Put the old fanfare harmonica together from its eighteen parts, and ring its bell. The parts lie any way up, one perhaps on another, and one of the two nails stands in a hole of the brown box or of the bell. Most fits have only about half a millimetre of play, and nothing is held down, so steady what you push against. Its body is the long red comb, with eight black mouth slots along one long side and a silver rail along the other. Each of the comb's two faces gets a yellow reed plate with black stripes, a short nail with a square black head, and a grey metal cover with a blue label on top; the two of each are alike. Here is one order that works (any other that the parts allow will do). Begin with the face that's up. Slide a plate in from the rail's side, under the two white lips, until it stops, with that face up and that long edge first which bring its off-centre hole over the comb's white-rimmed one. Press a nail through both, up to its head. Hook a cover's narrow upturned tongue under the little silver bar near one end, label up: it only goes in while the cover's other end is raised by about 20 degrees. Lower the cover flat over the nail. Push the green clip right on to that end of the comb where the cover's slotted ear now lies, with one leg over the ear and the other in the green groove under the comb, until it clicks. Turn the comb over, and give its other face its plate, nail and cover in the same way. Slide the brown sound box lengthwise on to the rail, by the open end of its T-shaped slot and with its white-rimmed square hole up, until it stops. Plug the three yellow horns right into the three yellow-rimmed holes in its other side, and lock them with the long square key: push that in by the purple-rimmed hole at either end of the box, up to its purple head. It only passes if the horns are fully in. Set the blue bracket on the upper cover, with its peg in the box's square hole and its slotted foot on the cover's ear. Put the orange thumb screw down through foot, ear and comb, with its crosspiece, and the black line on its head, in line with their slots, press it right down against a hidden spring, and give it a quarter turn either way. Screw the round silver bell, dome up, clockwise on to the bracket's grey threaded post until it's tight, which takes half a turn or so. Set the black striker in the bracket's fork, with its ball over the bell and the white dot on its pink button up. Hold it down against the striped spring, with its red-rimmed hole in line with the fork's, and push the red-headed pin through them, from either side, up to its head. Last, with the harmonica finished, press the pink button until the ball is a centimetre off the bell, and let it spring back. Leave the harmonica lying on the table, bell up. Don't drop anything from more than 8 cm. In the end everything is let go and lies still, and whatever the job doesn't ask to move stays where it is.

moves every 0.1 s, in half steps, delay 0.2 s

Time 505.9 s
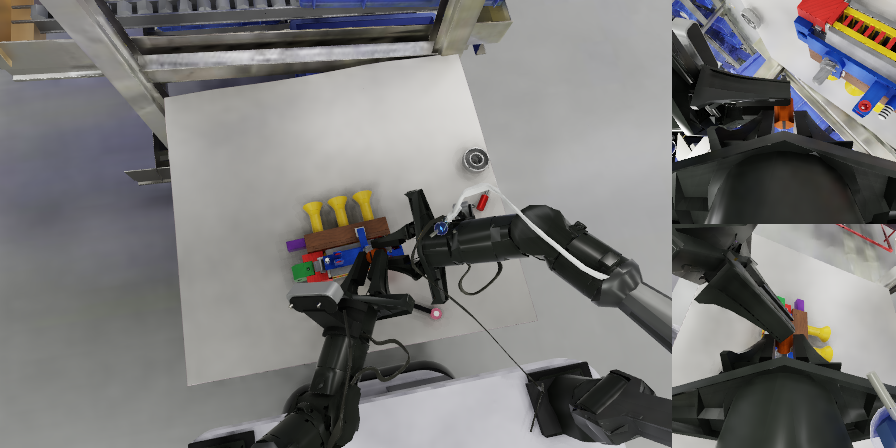C574 R518659283423564502474466590027 L516655282528530591423564503017

hold
hold
hold
hold
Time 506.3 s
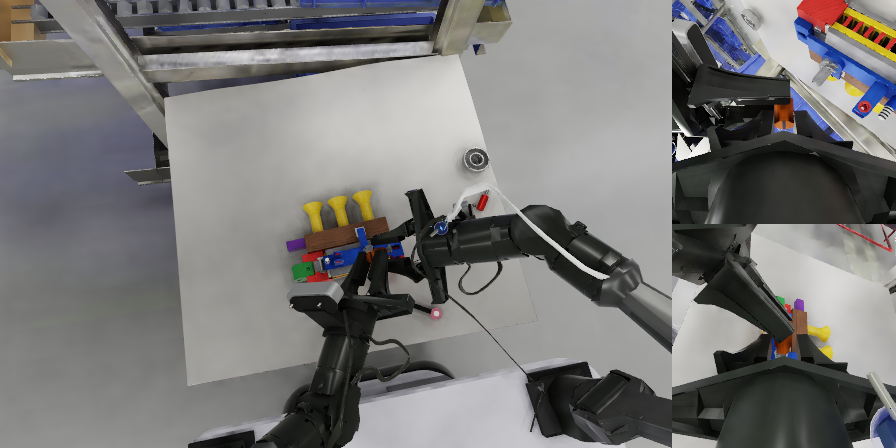C574 R518659283423564502474466590027 L516656282528530591423564503017

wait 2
R508494502
R516488501
R522482501
R527476500
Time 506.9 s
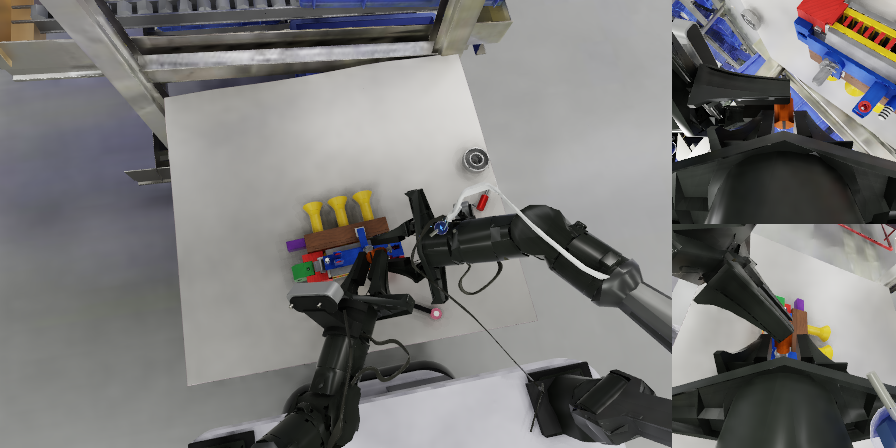C574 R518659283424565502474467591027 L516656282528530591423564503017

R531472498503500503500
R533472499
R549476502515494495500 L523502509496512509490
R565486504527488487500 L546504516494524517490
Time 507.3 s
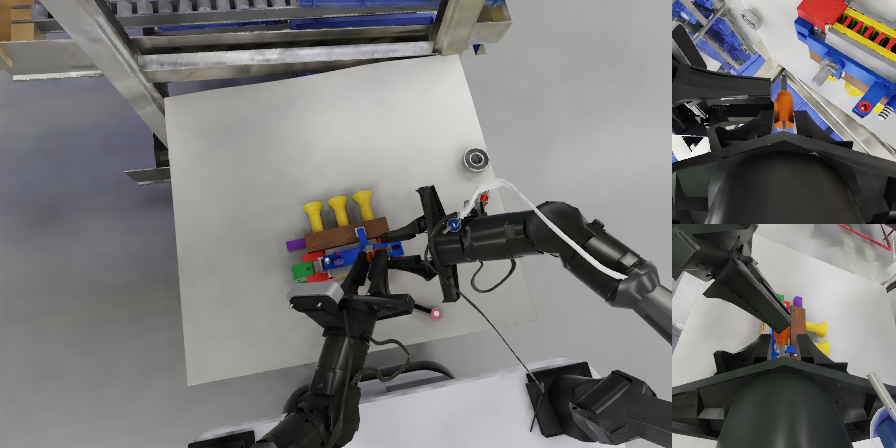C574 R523655283423564504475465590027 L516656282529530591423563503017

R574492506536484483500 L563506520493534525490
R576500508541482480500 L568506517492540527490
R576506508541482478500 L565506514494542527490
R574510510540482476500 L559504513494542527490
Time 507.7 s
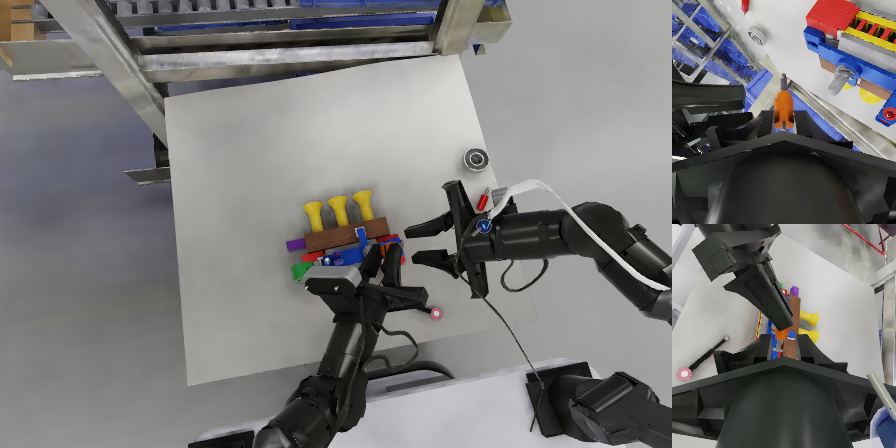C574 R532652284427568509466453581027 L524656285538537585418555513017

R574510510540482476500 L551500511497542526490
R574512510538482473500 L547498508497542526490
R576514510538482473500 L540496506497542524490
R576516510537482471500 L536494504497542522490
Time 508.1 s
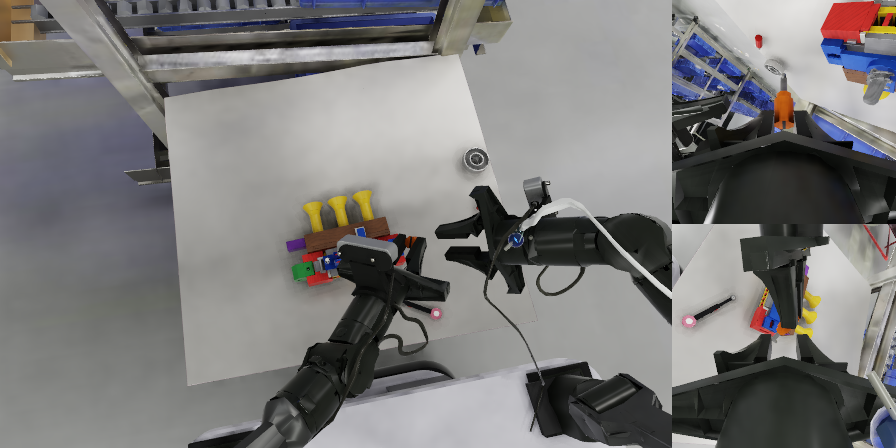C574 R544652285434573517452441565027 L533658288550545574415542531017

R576516510537482469500 L531492500498542520490
R574516510536482467500 L527490500500542520490
R576516510534482466500 L521488496500542518490
R576516510532482464500 L515486495500540518490
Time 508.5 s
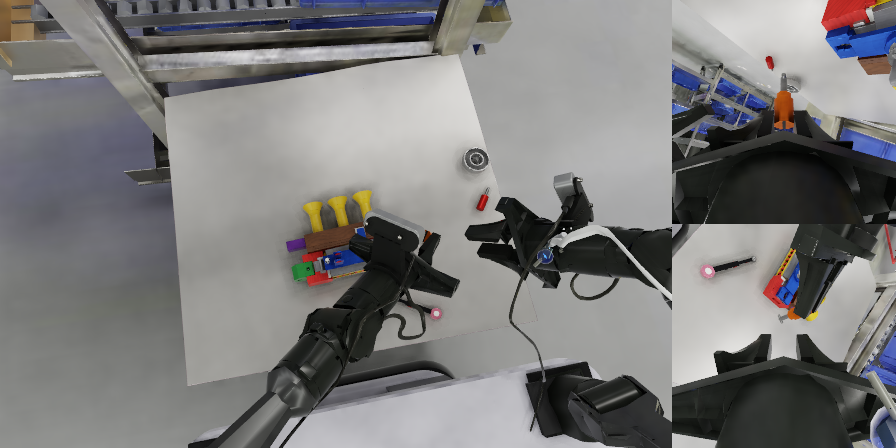C574 R555652286443578527437438546027 L537659290558554561419529551017

R578518510533482462500 L510486492499540516490
R578518508531482462500 L506484489499542516490
R580516509529482459500 L501484488499542516490
R580516509529482459500 L499482485497542514490
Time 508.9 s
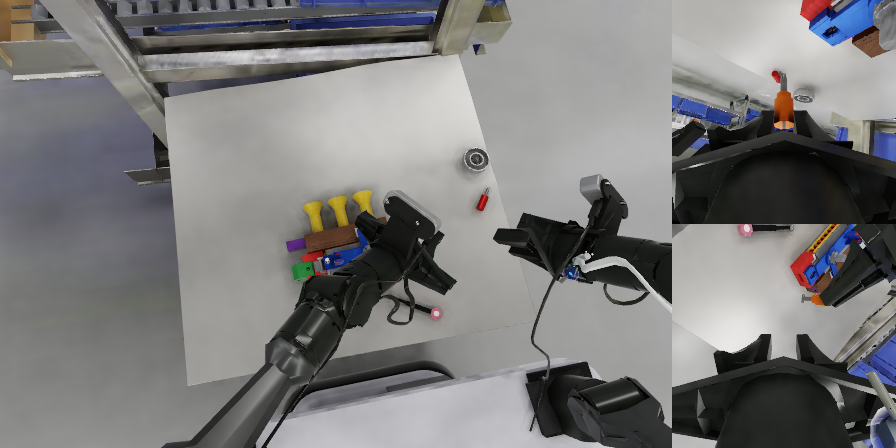C574 R566652286454581535422444528027 L538660292562562549430516570017

R580516507528482457500 L494480482497542514490
R580516507526482456500 L490480479496542511490
R581514505524484454500 L482480478496544511490
R581512505522484454500 L479478475496544511490
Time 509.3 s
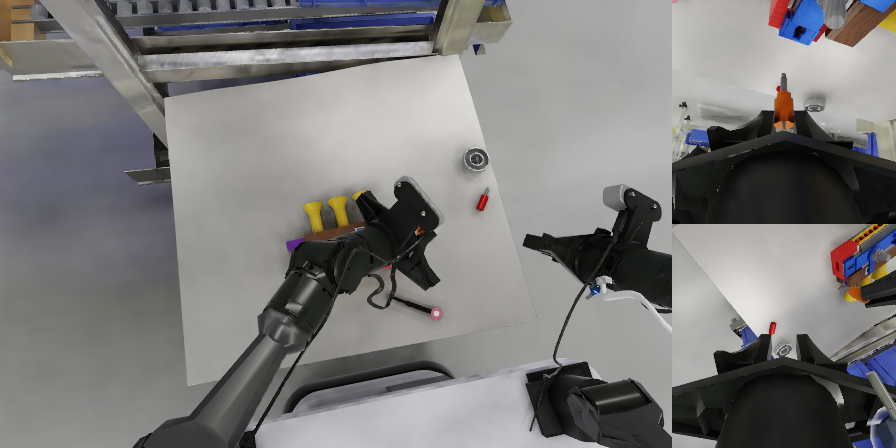C574 R578653285466584543410458511027 L535661293562570535447505584017

R560512509515490466500 L491476474493530503490
R556512508513490468500 L492474470492528500490
R553512509511490470500 L493474468490526498490
R554510507511490468500 L491472467490528498490
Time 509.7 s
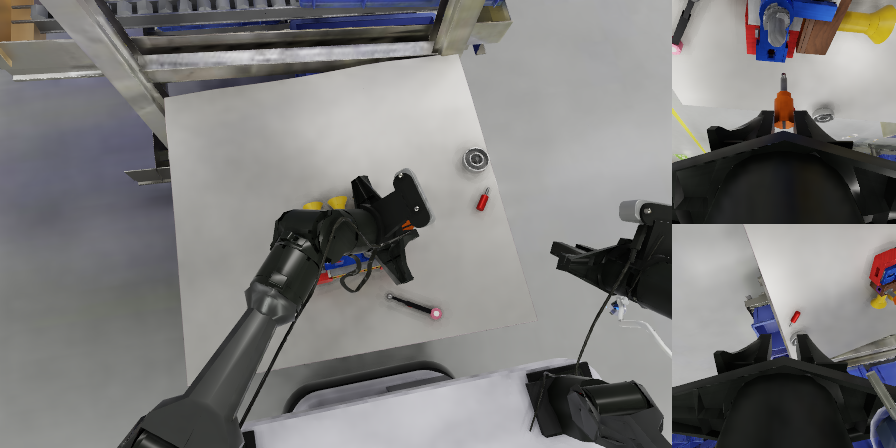C574 R587653284477584549404473501027 L530661294560576525463499593017

R541510511507494475500 L499472467491520494490
R537510510507496477500 L511472468490512490490
R536512512505496478500 L517470467489506485490
R536510512505496478500 L521470470489504485490
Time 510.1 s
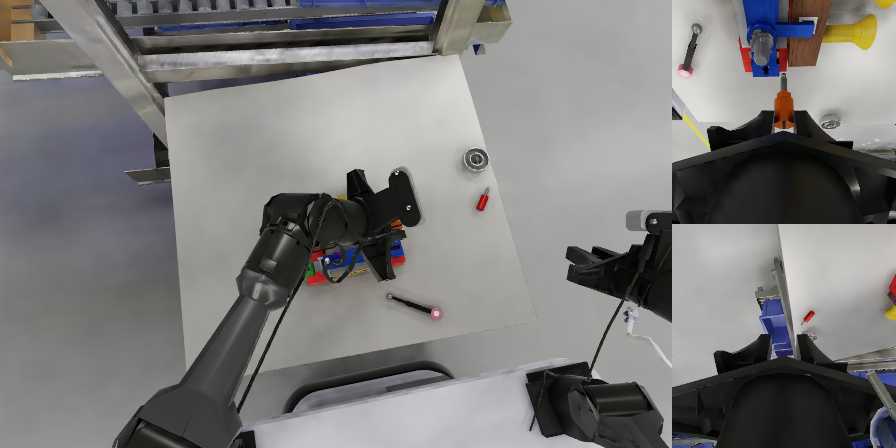C574 R592653282484584552401484495027 L525662294557580518474497596017

R536510512505496478500 L521470470489502485490
R534510511506498481500 L523470470487502485490
R534510511506498481500 L522472474489502485490
R532510513504498480500 L519472479493500486490
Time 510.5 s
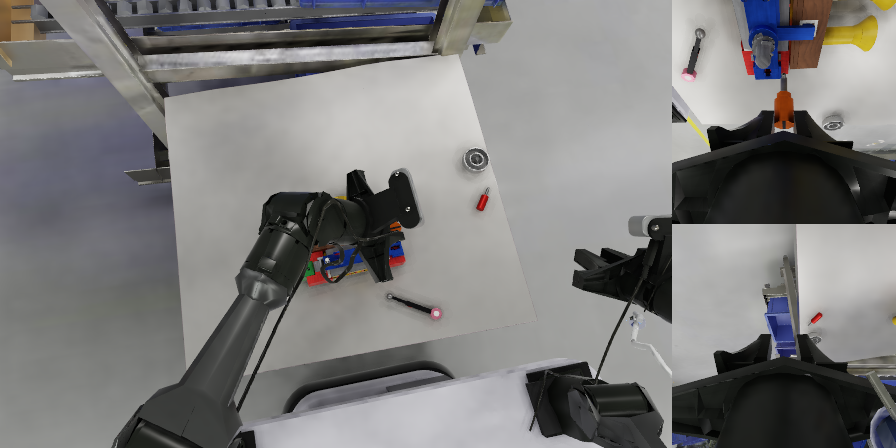C574 R595653282489584553401492492027 L526662292558580516475498597017

R527508516503498484500 L515478487496500489490
R521508517503500488500 L509488494497498493490
R517508516502500490500 L505498495
R515508515502502492500
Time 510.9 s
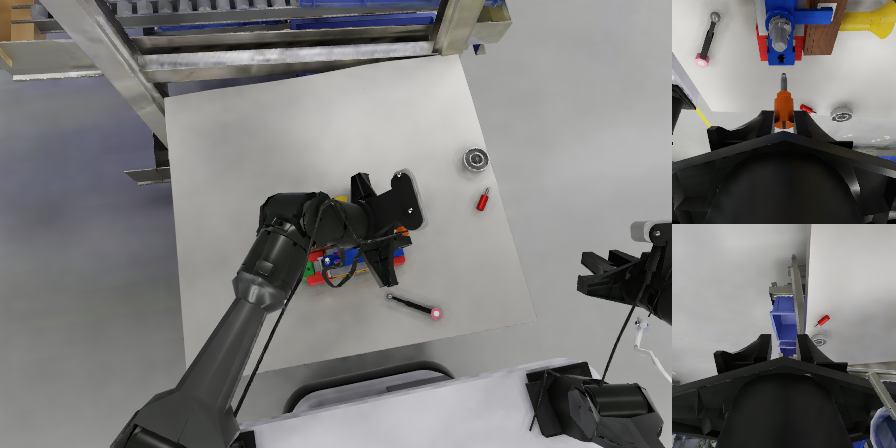C574 R597653281492584554401497490027 L528658290562577514476502597017

R515510515502502492500
R515510517502502492500
R511506517503500495500
R507502514
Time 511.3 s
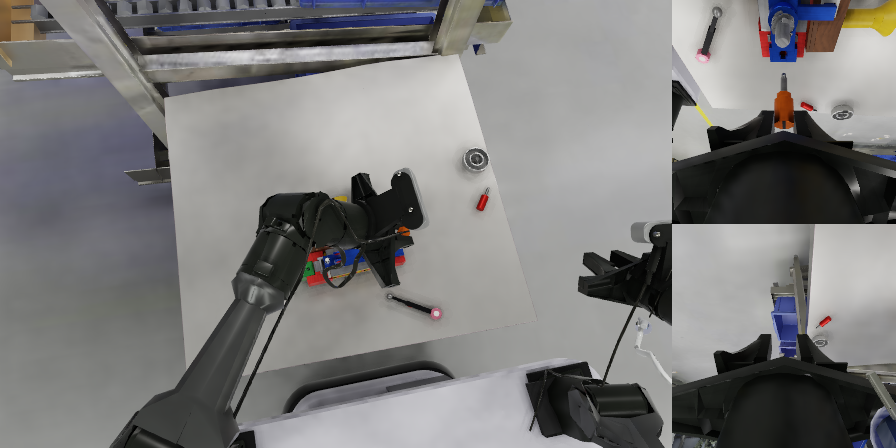C574 R598653281493584554400499490027 L528658290562577514475503597017

R504500511
R501502506
R499502504
hold
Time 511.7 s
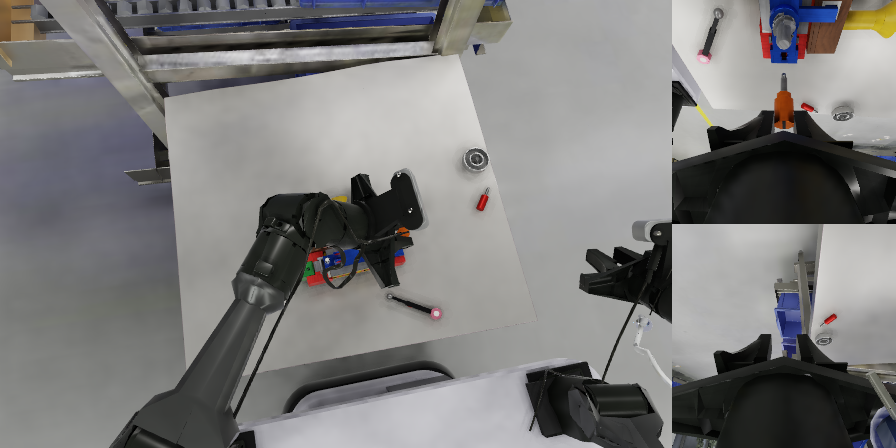C574 R599653283495582557400500490027 L528658290562577514475503597017

hold
hold
hold
hold
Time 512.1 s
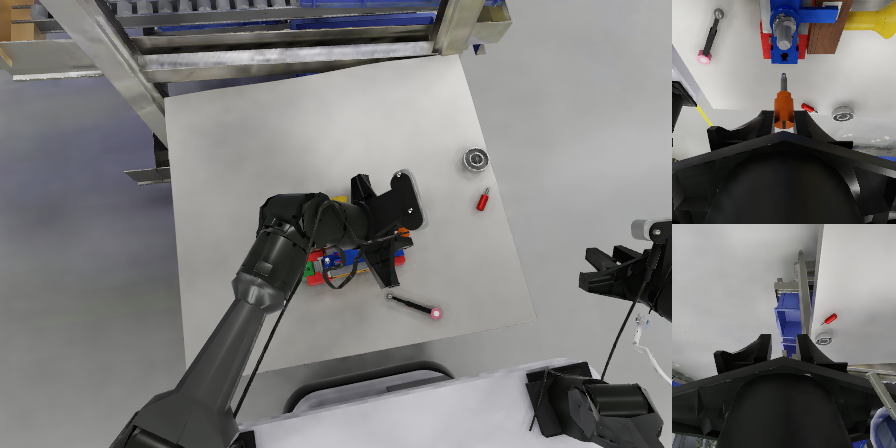C574 R599653283495582556400500490027 L528658290562577514475503597017

L500510502
L500518502
L500520500
L500520500502502498490
L500520500
L500520502
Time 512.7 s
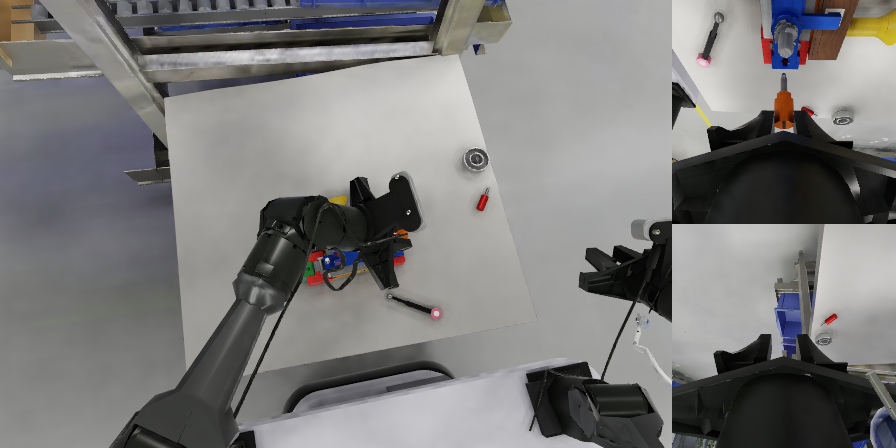C574 R599653283495582556400500490027 L528661290562577514474504596017

L500514502
L500514502
L500516500500500498490
L500514500
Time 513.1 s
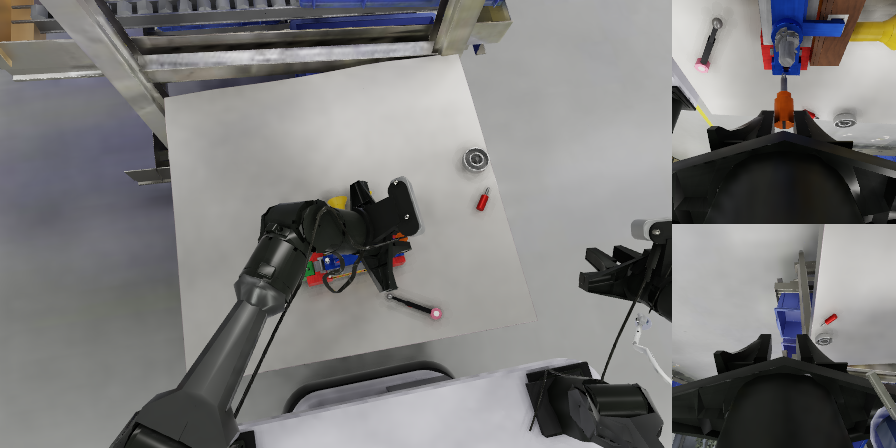C574 R599653283495582556400500490027 L528663289563576514475503597017

L500510502
L498506502
L498504502
L498504502
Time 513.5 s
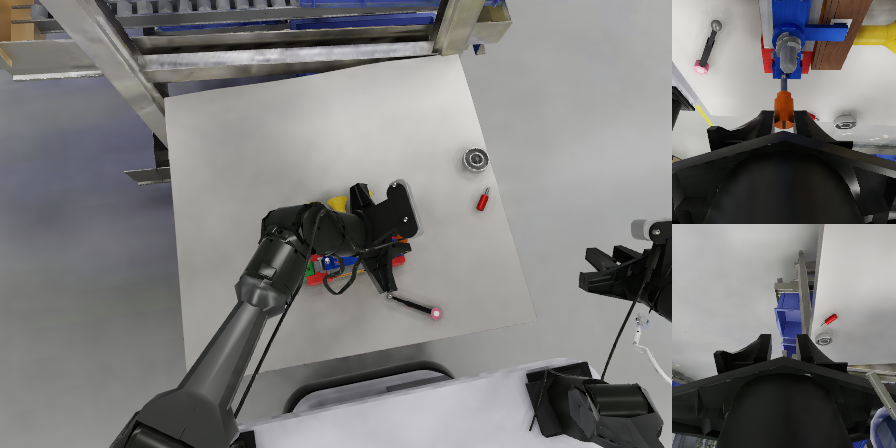C574 R599653283495582556400500490027 L528664289564576514474503597017

L498504502
L498504502
L498504502
hold
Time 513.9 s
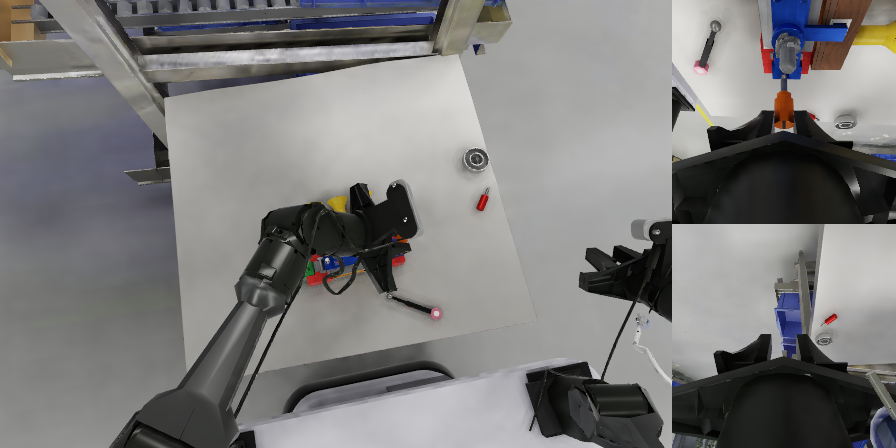C574 R599653283495582556400500490027 L528664289564576515475503597017

hold
hold
hold
hold
hold
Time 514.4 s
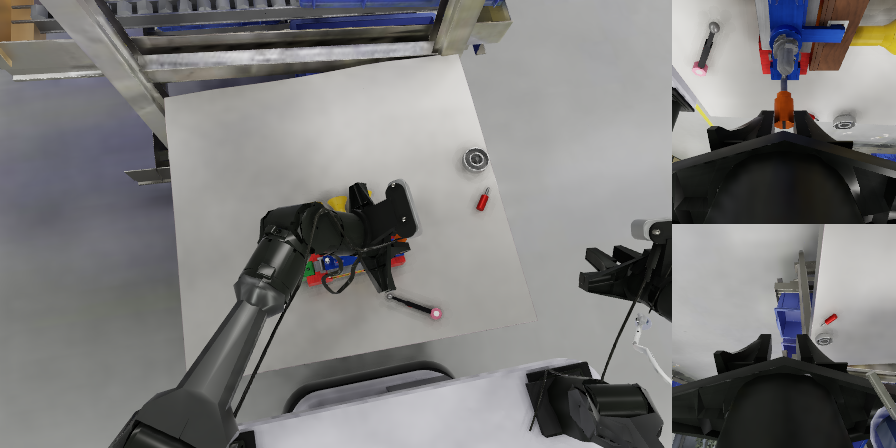C574 R599653283495582556400500490027 L528664289564576515475503597017

hold
hold
L498500500
L498502500
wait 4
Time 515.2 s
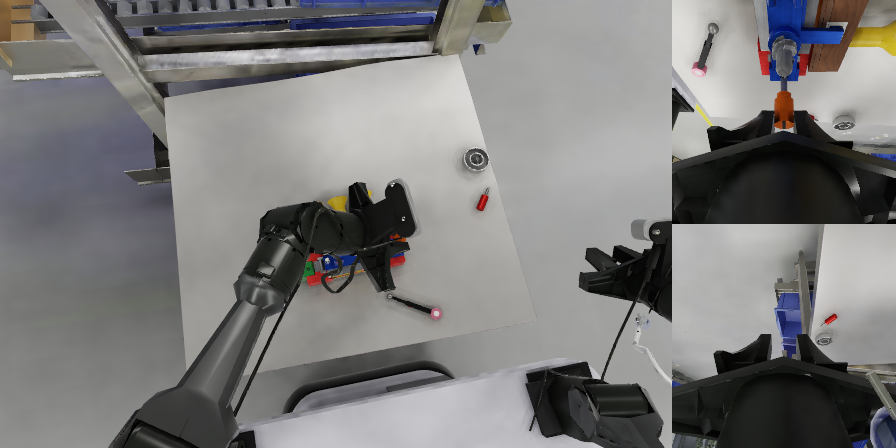C574 R599653283495582556400500490027 L528665290564576514475503597017

L498504498
L500506498
L500508500
L500510502
L500512502
L500514502
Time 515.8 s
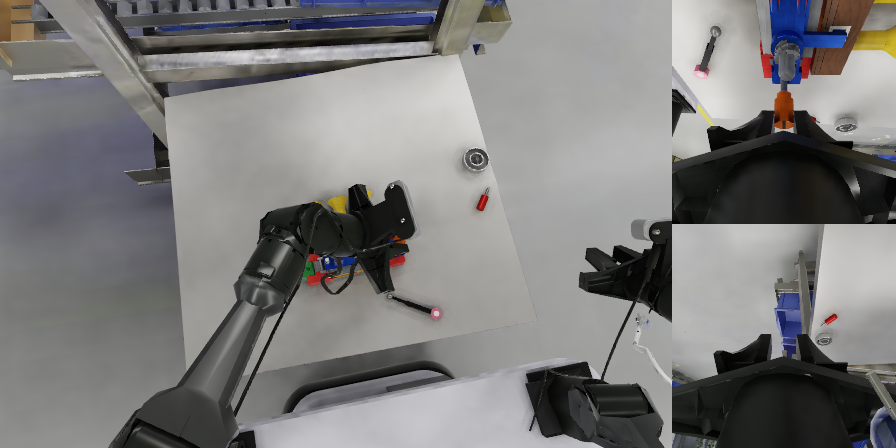C574 R599653283495582556400500490027 L528665289564576514475503597017

L500516500
L500518500
L502512500
L500510500
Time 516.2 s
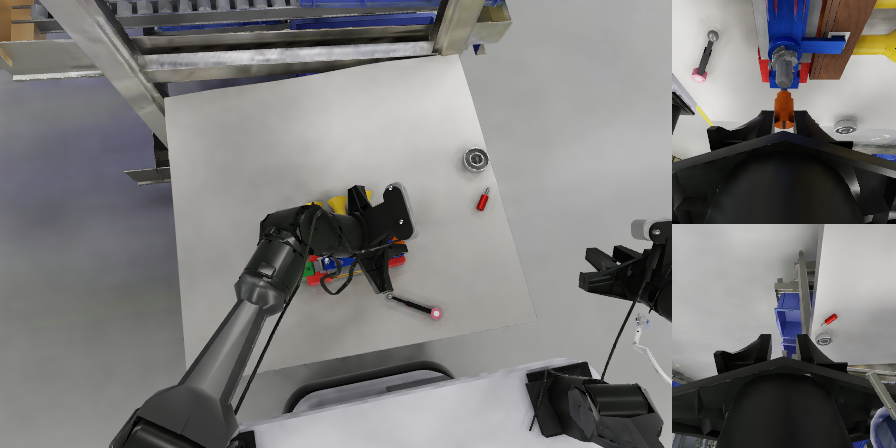C574 R599653283495582556400500490027 L527667289564575514475503597017

L500506500
hold
hold
hold
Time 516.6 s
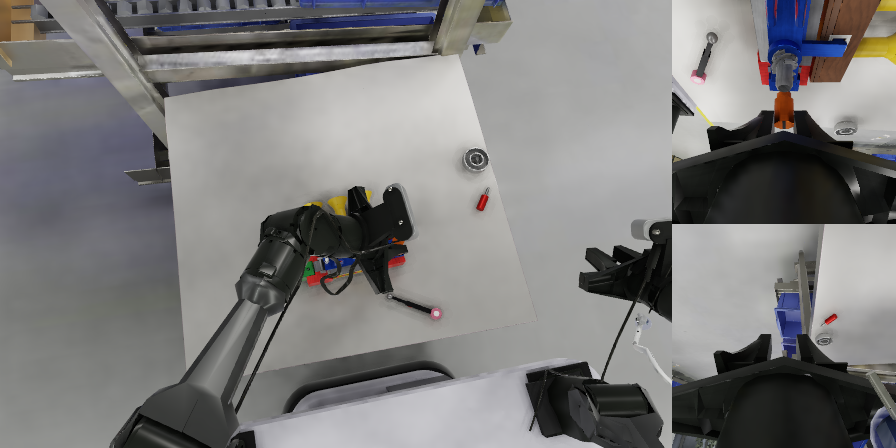C574 R599653283495582556400500490027 L527668289564575515474503597017

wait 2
L500508500
L500514498
L500518498
L500520498
L500518498
L503514497
L503510497
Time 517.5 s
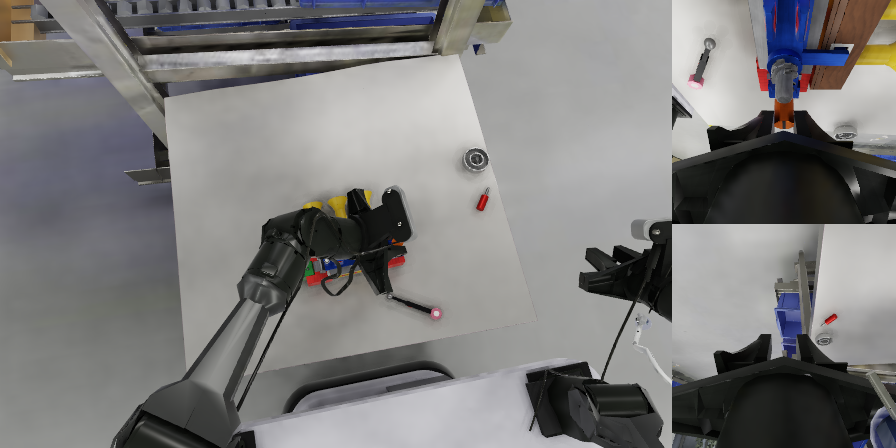C574 R599653283495582556400500490027 L527671289564575515474503597017

L502508498
L500508498
L500508498
L500508500
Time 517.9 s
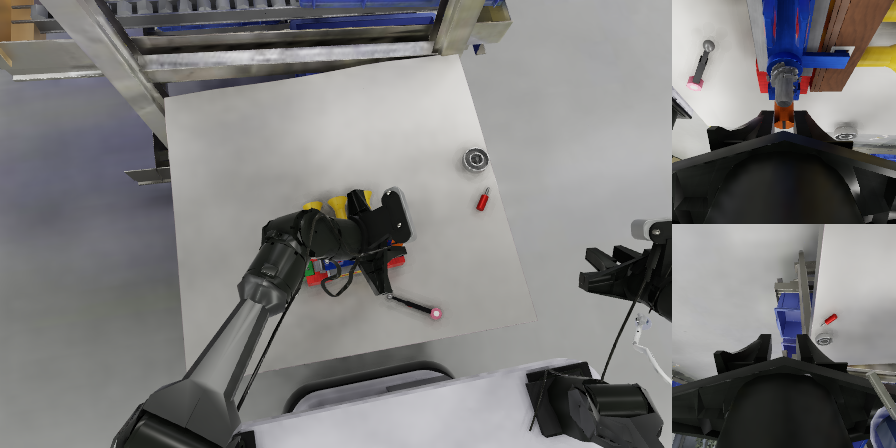C574 R599653283495582556400500490027 L528671290564575515474503597017

L500508500
L500508498
L500506498
L500506500
L500506498
L500506498
L500506498
L500504498
L498504498
L498504498
L498504498
L498504498
L498502500498488502490
L498498500498472500490
L498500502498460500490
L498500502498456502490
L498502502498456502490
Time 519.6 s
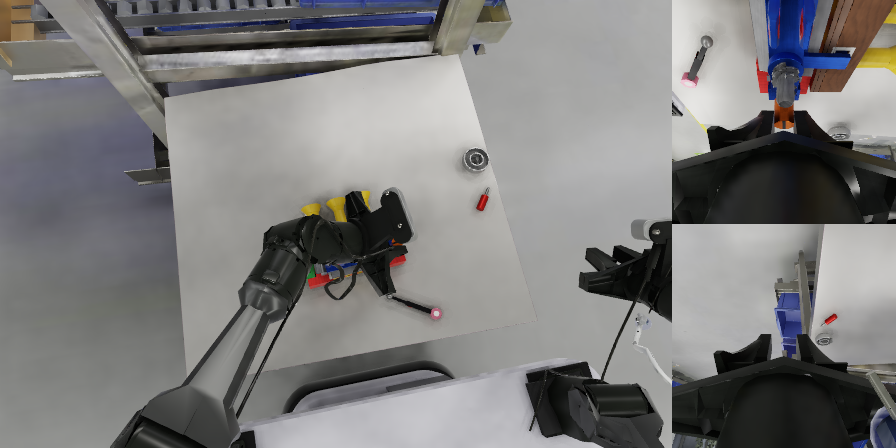C574 R599653283495582556400500490027 L528671290562575523463503593017

L500504502498456502490
L498504502498470500490
L498504500500484500490
L498504498
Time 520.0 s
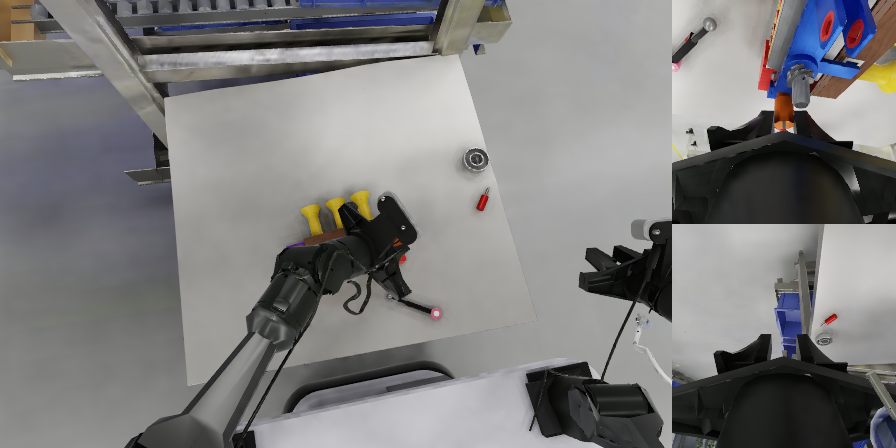C574 R599653283495582556400500490027 L528671290555575536442504581017

L498504498
L498504498
L498504498
L498506498
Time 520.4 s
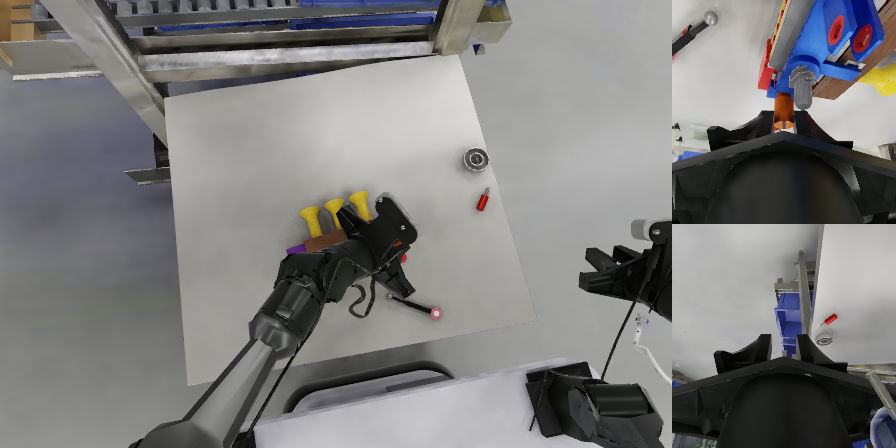C574 R599653283495582556400500490027 L528671290555575537440504580017

L498504498
L498504498
L498504498
L498504498
L498504498
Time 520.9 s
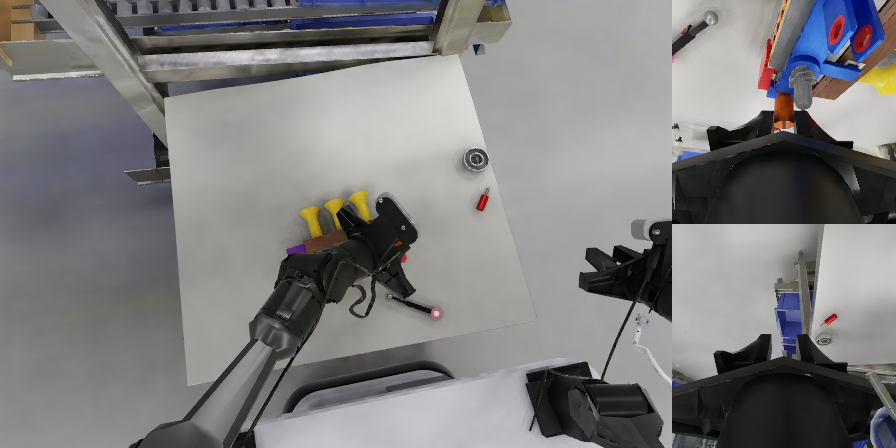C574 R599653283495582556400500490027 L528671290555575538440503580018

L498504498
L498506500497486503490
L498508500497470503490
L498508500497458503490
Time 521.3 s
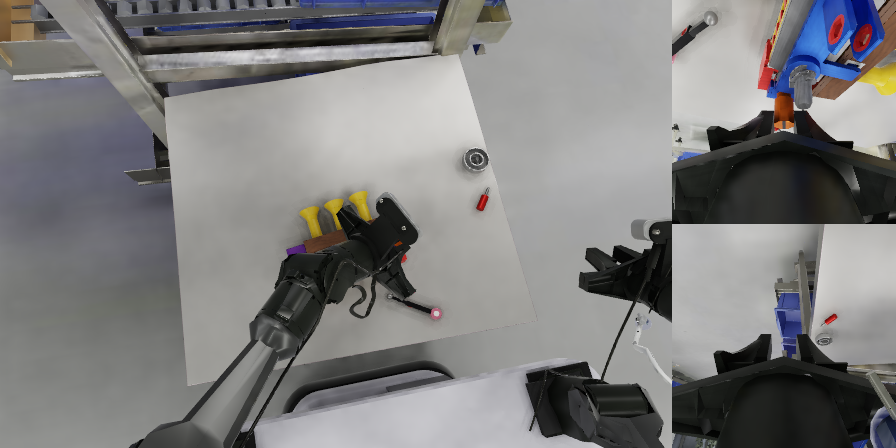C574 R599653283495582556400500490027 L528671290554575538439503579018

L498506502500454502490
L497508503498454502490
L499510504498454502490
L497510505500452502490
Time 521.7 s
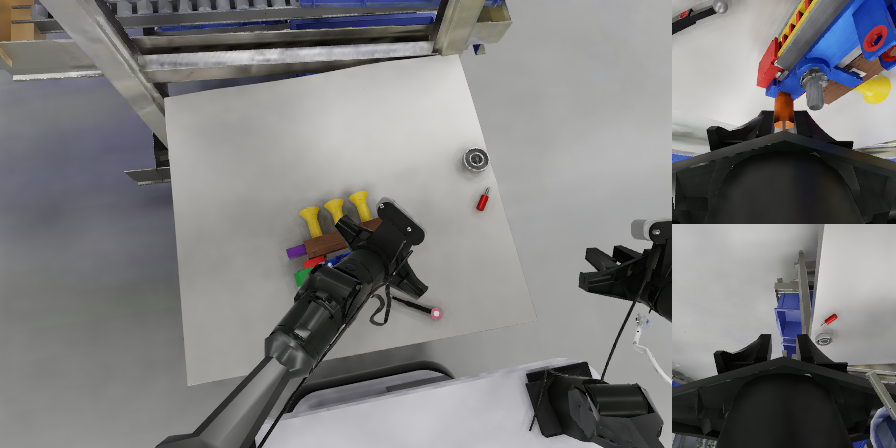C574 R599653283495582556400500490027 L528671290542576550422502563017

L495510505499450504490
L494508507499450504490
L492506507499450504490
L492504509501450504490
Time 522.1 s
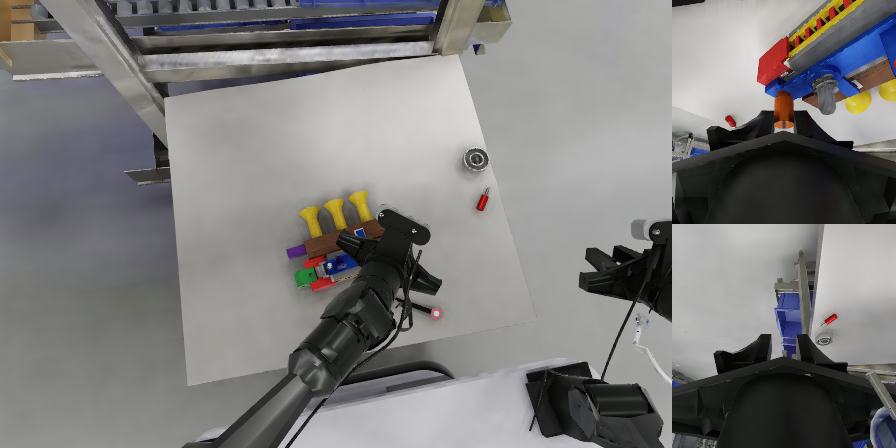C574 R599653283495582556400500490027 L528671290527576559408501540018

L492502509503450505490
L490502508503450505490
L490500508503450505490
L490498508503450505490
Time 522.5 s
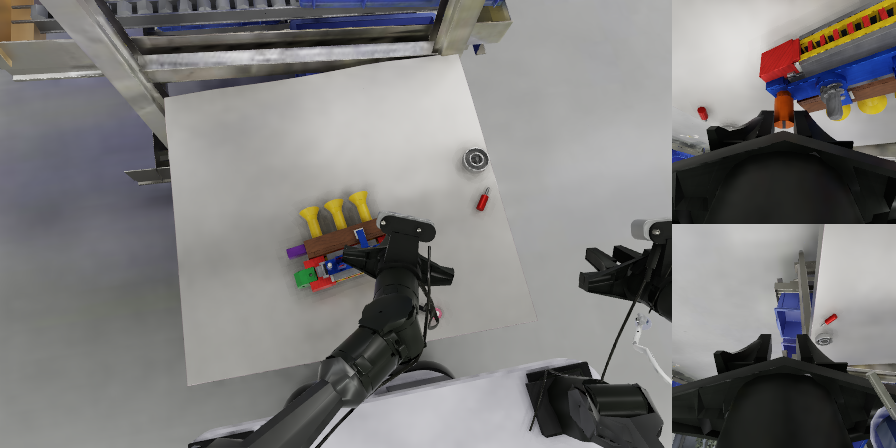C574 R599653283495582556400500490027 L527671291510576564401501514018

L490496508503450505490
L489496506503450503490
L489496504503450503490
L494498501502468502490
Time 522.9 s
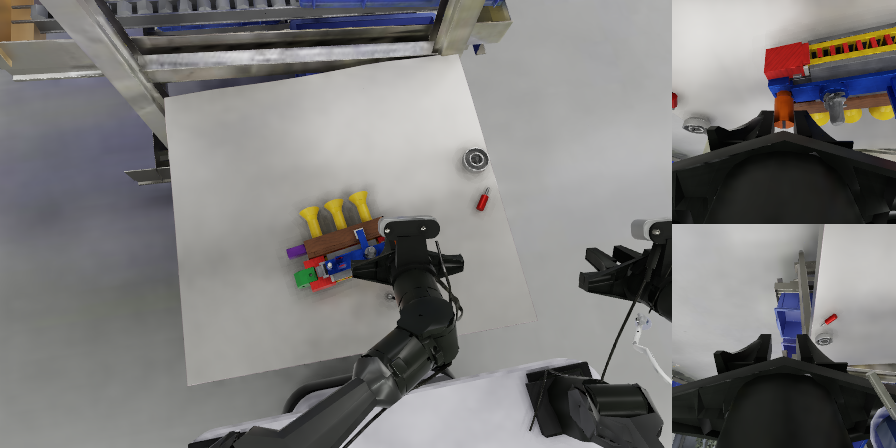C574 R599653283495582556400500490027 L527671291492577564401501486018

L500500500500486502490
hold
hold
hold
